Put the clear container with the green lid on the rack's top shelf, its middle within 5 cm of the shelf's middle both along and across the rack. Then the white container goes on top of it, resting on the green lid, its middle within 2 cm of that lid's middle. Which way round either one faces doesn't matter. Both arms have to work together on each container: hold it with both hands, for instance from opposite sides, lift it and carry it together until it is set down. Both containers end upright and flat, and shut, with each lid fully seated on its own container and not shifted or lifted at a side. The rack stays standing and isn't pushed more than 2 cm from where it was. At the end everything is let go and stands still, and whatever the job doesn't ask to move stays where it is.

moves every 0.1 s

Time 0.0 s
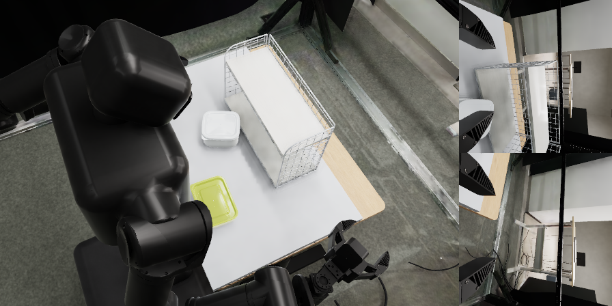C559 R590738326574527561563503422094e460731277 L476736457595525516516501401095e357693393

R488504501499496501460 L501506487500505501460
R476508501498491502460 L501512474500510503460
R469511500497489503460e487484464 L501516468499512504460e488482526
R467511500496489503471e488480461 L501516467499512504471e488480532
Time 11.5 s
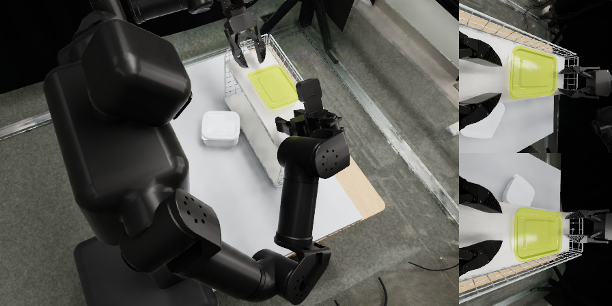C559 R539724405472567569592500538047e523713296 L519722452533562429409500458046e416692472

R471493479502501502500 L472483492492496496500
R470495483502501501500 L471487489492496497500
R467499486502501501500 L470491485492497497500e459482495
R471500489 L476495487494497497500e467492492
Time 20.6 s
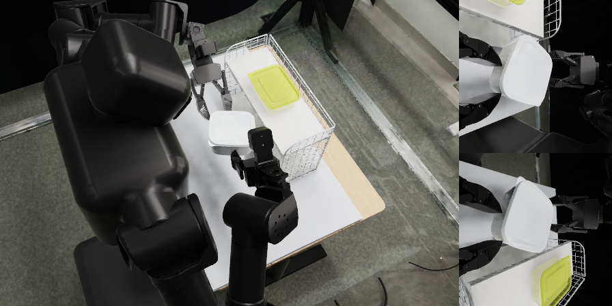C559 R510728381475559577595502530047e498721267 L494728407526558423406498467046e392694464

R517444502503497499500 L518447492500500498500
R519447509503495499500 L519449498500499498500
R518462519502495499500 L519464508
R517474526502496499500 L518477516500500498500e520495509
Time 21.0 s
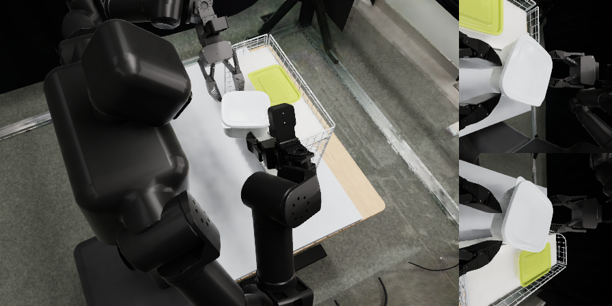C559 R521708385473558577594501533047e515716279 L503708410530558425407501464047e404689471

R515482528501497500500 L517483518e518497507
R515487529 L518488520
R514491532e521485524 L517492523
R514493533e519485524 L517494524
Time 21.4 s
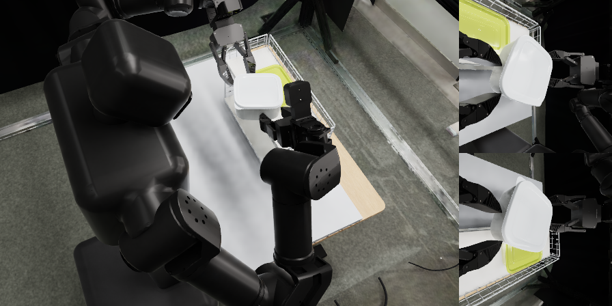C559 R528705395472558577594501534047e524711288 L510705420530558425407500463047e410688473

R507494520 L510496512
R507497521 L511498512
R511498529 L514499520
R515498534 L518499525
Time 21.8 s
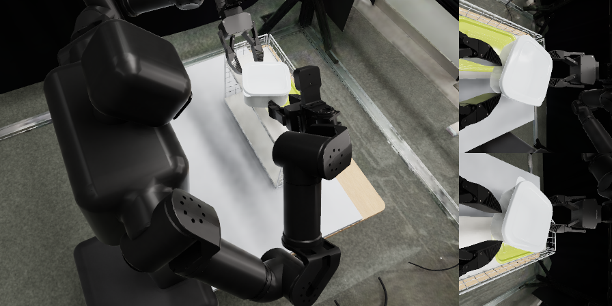C559 R535704406471557577594501534047e528708296 L517704431530559425407501463047e416689474

R508498521 L511499512
R507503519 L510504511
R508507523 L511508515
R508508524 L512509515
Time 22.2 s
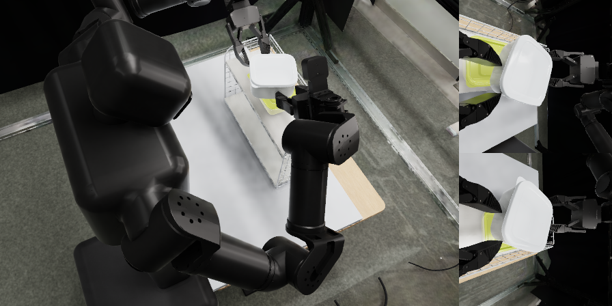C559 R539706413471557577594501535047e530706301 L521705438530558425407501463047e420690474

R504504515 L507505506
R501506510 L504507501
R500508509 L503511501
R500509509e501498501 L503512500
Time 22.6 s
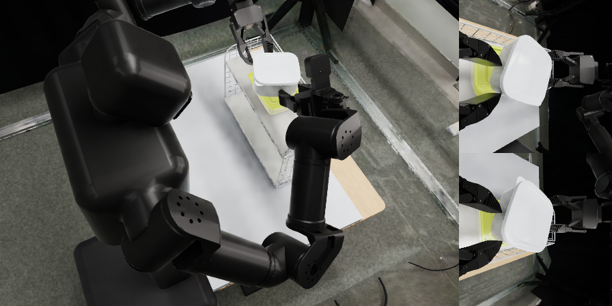C559 R542709417471558577594501535047e530706304 L524708442531558425407501463047e423691473

R499507507e502498500 L502510499
R499505505 L501507497e500499501
R498505505 L500507496e499498501
R496505504 L499508496
